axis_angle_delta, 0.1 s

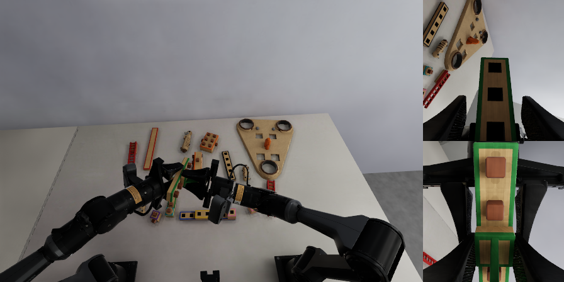R 200 41 340, 26 96 11, 35 -20 92, 31. L 219 68 337, 66 -65 -38, 35 -19 92, 50. Camera -96 -35 887, 62 0 -79, -3 -100 -3

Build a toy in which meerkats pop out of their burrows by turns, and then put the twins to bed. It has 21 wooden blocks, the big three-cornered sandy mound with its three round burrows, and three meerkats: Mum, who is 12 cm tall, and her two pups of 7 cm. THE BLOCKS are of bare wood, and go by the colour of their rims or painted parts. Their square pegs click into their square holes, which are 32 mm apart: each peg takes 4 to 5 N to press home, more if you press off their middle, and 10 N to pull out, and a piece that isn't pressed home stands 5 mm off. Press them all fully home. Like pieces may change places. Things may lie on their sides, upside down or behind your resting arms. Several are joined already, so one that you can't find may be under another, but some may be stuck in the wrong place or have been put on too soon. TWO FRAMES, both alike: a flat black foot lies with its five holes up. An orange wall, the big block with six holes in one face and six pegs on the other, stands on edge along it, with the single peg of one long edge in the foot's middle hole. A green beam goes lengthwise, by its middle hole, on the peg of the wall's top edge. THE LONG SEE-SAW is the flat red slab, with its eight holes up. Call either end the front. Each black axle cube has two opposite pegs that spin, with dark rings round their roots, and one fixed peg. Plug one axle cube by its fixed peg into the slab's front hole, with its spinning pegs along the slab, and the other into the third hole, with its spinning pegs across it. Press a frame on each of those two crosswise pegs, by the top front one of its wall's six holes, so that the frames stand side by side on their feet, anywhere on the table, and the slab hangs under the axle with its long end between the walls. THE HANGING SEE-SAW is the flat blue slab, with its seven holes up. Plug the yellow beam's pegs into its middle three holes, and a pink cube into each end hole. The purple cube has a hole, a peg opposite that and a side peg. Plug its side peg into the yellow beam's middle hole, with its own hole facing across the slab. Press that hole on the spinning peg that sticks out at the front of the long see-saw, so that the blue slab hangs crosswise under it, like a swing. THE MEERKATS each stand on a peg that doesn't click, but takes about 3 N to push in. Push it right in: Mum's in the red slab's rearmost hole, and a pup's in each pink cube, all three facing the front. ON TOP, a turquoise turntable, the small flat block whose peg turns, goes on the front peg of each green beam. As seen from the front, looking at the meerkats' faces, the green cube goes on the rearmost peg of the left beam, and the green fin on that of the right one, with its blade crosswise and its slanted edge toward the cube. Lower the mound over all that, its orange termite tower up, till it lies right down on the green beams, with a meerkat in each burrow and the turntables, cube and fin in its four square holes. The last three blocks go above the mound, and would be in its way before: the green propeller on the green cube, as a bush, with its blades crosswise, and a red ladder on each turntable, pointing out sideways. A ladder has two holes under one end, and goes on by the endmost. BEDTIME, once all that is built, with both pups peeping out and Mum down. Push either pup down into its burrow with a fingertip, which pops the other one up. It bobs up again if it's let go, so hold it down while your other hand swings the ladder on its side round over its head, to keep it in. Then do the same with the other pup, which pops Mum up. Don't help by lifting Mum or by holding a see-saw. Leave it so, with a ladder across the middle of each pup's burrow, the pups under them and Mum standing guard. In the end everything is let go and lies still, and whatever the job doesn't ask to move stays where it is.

right position: 0.0 0.0 0.0; rotation: -0.77 0.62 -0.16 0.1; gripper: 0.0
left position: 0.2 0.0 -0.1; rotation: 0.32 -0.47 0.82 0.4; gripper: 4.9
